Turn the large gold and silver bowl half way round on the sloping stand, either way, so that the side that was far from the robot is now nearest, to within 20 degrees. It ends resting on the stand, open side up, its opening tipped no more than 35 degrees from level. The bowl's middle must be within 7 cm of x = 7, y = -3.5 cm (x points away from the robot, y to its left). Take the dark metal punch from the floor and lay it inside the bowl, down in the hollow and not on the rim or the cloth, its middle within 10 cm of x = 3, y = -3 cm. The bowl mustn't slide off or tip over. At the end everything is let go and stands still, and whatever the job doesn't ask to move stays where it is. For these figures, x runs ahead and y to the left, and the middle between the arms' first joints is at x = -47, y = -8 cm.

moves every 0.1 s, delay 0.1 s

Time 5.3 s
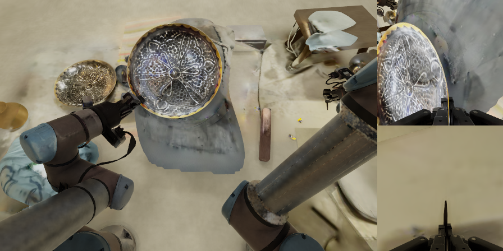C562 R656685377510593536403500525005 L462634343551549571442581486004

R499494497 L500495498
R498484494 L500489496
R497474491 L499483494500501500497
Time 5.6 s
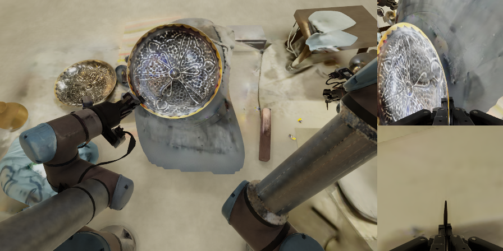C562 R656684377509593536403500525005 L462633343551549571442581486004

R496459487 L495475497501507503497
R495449482 L490469501501513506497
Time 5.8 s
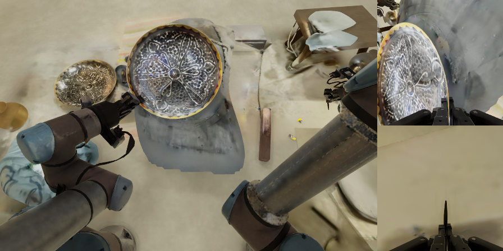C562 R655682376509593536403500525005 L462632342551549570442580486004

R493441478502499500496 L484466513501523511497
R492436475503498499496 L479465524502531516497
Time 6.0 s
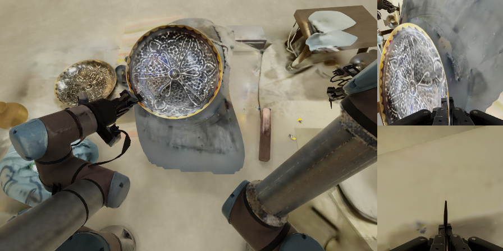C562 R655676374509593536403500525005 L461629342553550568440579489004

R485436472505497499496 L478465536502538519497
R479438470506496499496 L479466544502542520497
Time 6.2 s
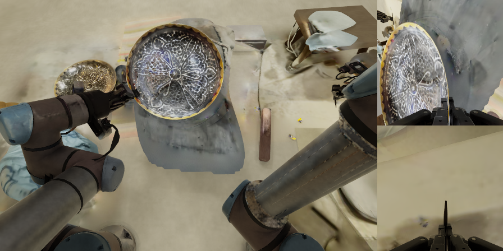C562 R654669371509592537403500525005 L459625345557554561434575496004

R468444469507496499496 L483467549502544521497
R460450468507495499496 L488467552502546521497
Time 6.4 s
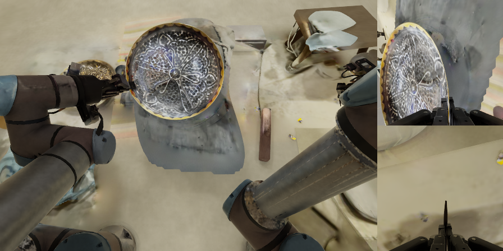C562 R652662367509591539403500523005 L457622350562559551427568509004

R451458468507495498496 L495467553501546522497
R445465468507495498496 L501468553501547522497
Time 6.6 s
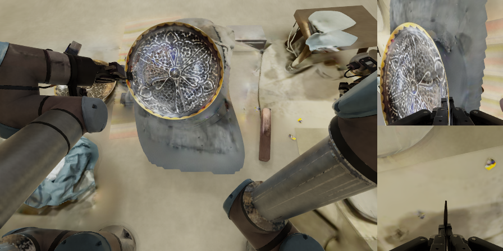C562 R647655364509590542402499522005 L455618356565565540424561523004

R440472469507495498496 L509469552501547522497
R437478469508495498496 L515470551501547522497
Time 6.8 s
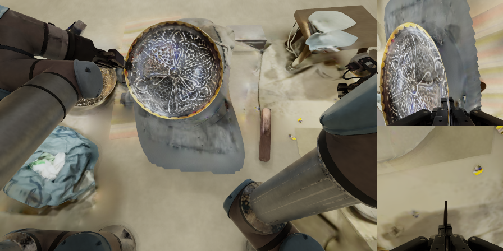C562 R641651360508589545402499520005 L455614363565571528425554538004

R435482470508496499496 L524472549501547523497
R433485471508496499496 L529473547501547523497
